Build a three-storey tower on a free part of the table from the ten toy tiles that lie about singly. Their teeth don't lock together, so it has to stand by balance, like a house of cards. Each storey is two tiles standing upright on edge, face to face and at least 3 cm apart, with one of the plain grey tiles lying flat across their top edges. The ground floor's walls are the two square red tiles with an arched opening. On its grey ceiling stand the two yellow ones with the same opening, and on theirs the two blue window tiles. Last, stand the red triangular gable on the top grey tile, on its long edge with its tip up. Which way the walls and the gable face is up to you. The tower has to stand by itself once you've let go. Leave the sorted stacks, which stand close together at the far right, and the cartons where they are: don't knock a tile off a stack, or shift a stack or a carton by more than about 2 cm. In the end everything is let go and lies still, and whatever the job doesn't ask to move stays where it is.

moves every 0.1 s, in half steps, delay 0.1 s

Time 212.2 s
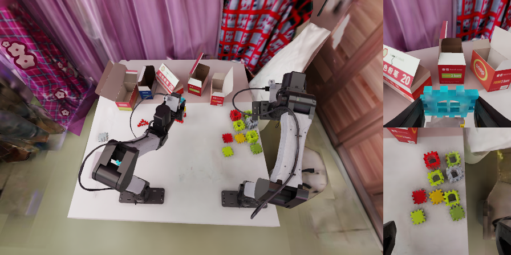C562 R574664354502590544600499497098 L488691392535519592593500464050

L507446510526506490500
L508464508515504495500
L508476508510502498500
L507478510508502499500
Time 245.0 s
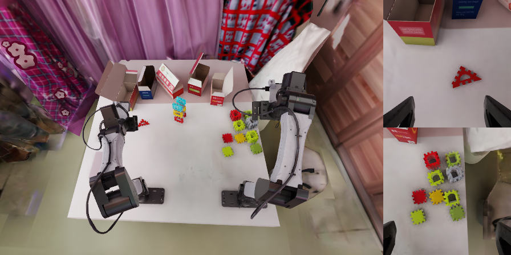C562 R574664354502590544600499497098 L425705371499575566600500502069

L447530469472496497500
L428532471468490497500
L448526473473494494500
L452528471473494494500
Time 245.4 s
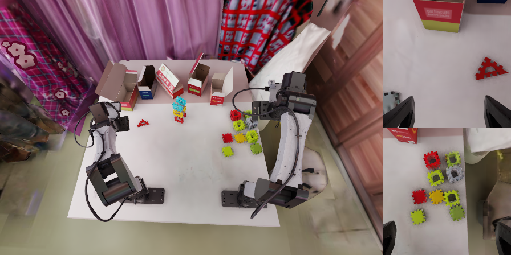C562 R574664354502590544600499497098 L414709370495582557600500508069

L445528465469494494500
L427534464466488493500
L446528467472492495500
L449532464471492493500
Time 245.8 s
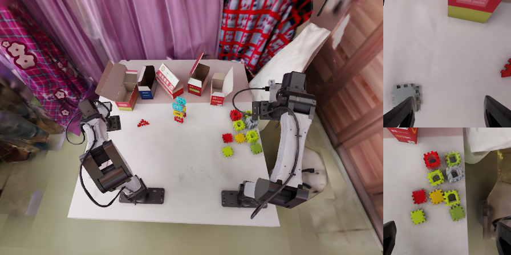C562 R574664354502590544600499497098 L403712369493588547599500515069

L448534462468492492500
L434534464468488492500
L442542462468488492500
L461542461472492491500
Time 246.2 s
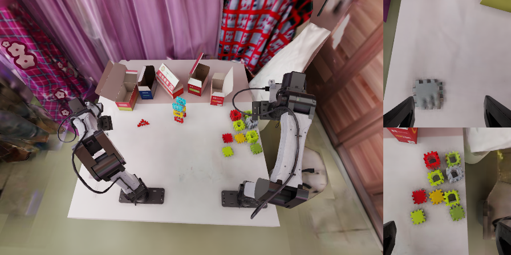C562 R574664354502590544600499497098 L392716367491593537598500522069

L473540464476496491500
L483534466481498491500
L493530470483498492500
L499528474488500492500
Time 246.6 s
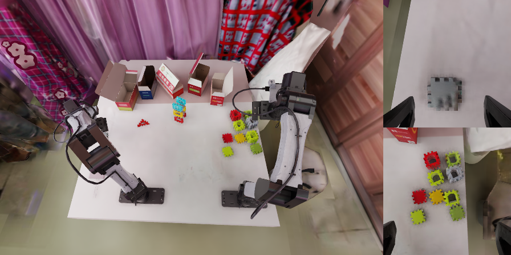C562 R574664354502590544600499497098 L386721366492595529597501525069

L502528475489500494500
L503528477490500493500
L503526477491500495500
L504530479493500494500
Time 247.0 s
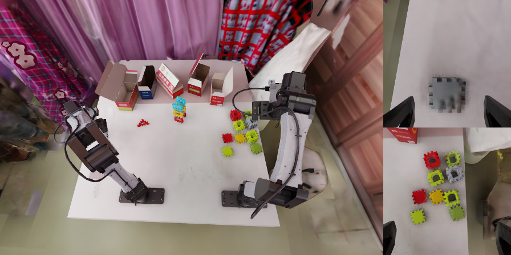C562 R574664354502590544600499497098 L385723365492596527597501526069

L505532476493500494500
L508532474490500493500
L512530473490502491500
L512526473490502493500
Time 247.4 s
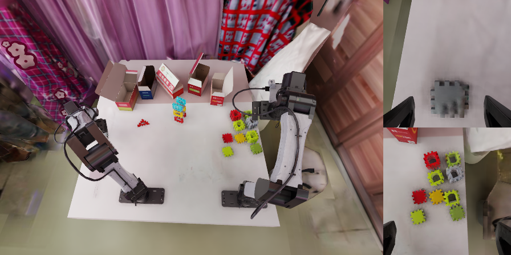C562 R574664354502590544600499497098 L384724366491596527596501526069

L512522473490502493500
L512522473492502492500
L512520473492502492500
L512522473491500491500
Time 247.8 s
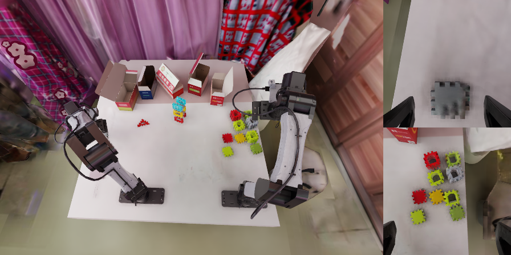C562 R574664354502590544600499497098 L384725366491596527597502526069

L514520472490500491500
L515520474490500491500
L515520474491500491500
L515520474491500491500
L515520474491500491500
L515520474491500491500
L515520474491500491500
L515520476492502492500
L513516481492502492500
L510510489496502495500
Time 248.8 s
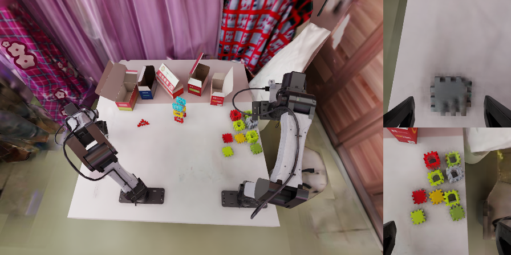C562 R574664354502590544600499497098 L385727363492596525596501526069

L507504495
L507502495
L507502495
L507502495
L505500496
L505500496
L505500496
L505500496
L505500496
L504498498
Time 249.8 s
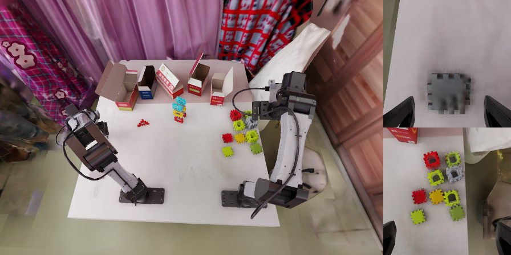C562 R574664354502590544600499497098 L385728363494597524597500526069

L504498498
L505504496
L504508494
L504514494
L500516496
L498512501
L497512503
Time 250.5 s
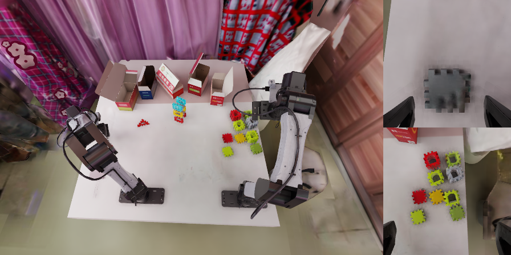C562 R574664354502590544600499497098 L386730361495597523597499526069

L497516503
L497514503
L497514503
L498512505
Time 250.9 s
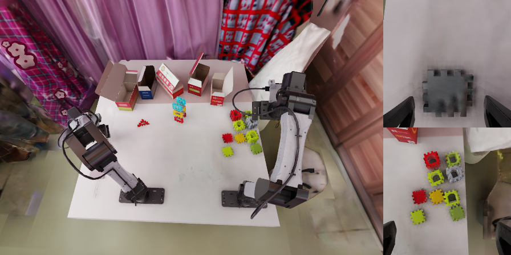C562 R574664354502590544600499497098 L386732361495597523597499526069

L498512505
L500512504
L498512505
L498510505
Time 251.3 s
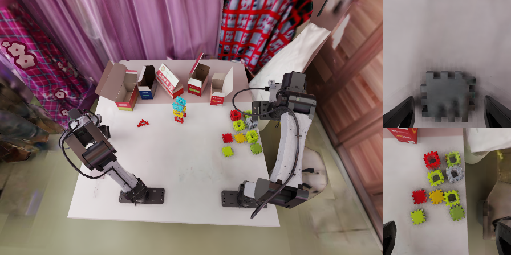C562 R574664354502590544600499497098 L386733361494597523597499526069

L498512505
L500512504
L500500500500500500500
L500500500
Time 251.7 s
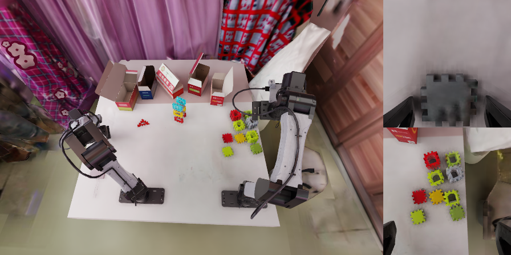C562 R574664354502590544600499497098 L386734361494597523597500526069

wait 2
L500500500500500500495
L500500500500500500495
L500500500500500500494
L502500499500500500494
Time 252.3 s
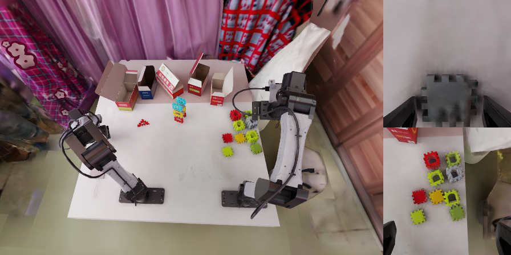C562 R574664354502590544600499497098 L386734361494597523597500526065

L500500500500500500494
L500500500500500500494
L500500500500500500494
L502500499500500500494
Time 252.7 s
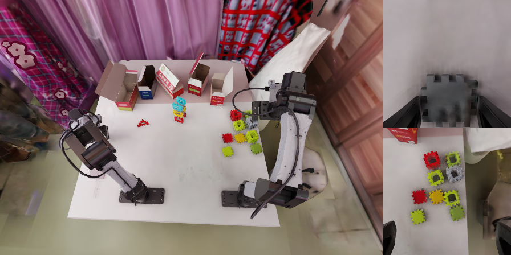C562 R574664354502590544600499497098 L386734361494597523597500526056

L500500500500500500494
L500500500500500500494
L500500500500500500494
L500500500500500500495
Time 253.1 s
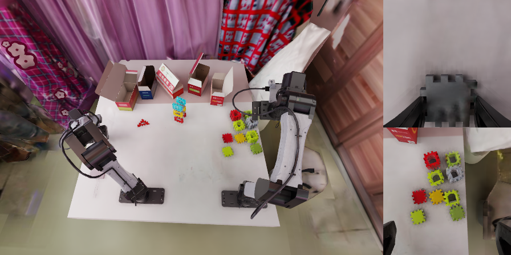C562 R574664354502590544600499497098 L386734361494597523597500526050

L500500500500500500495
L500492500500500500507
L500486500
L508468503
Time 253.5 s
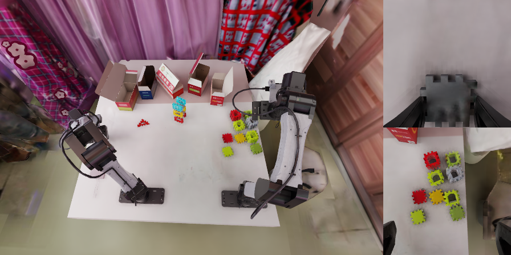C562 R574664354502590544600499497098 L386734361494597523597500526050

L517450503500502500500
L539428513503508501500
L556410523506512504500
L574406533509514505500
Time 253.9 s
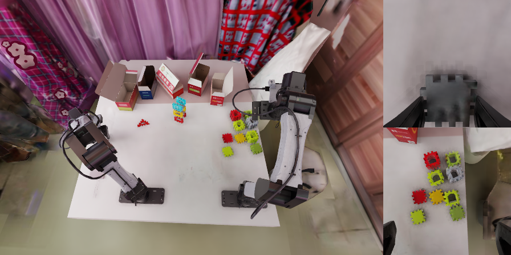C562 R574664354502590544600499497098 L389731360496598521597498524050

L579416535509514505500
L580430528508512503500
L554448518505506502500
L554450518505506502500
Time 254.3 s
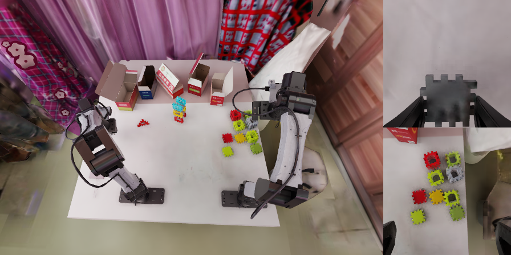C562 R574664354502590544600499497098 L402721365497597525599499514050

L559448520505506502500
L572440525508510503500
L557442525511508504500
L554438524511506504500
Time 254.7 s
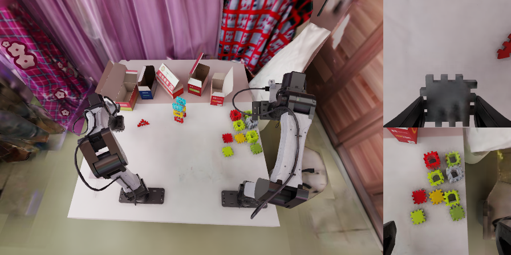C562 R574664354502590544600499497098 L412718368500597525600498507050

L557438525511506504500
L569434526508508503500
L556440523510506502500
L555440521510506502500
